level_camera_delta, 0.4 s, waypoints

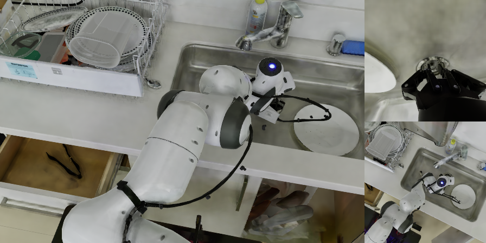R 325 1159 903, 16 94 28, -85 -2 53, 31. Camera 1155, 0 81 58, 100 0 0

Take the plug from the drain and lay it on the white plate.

R509520511500499498469
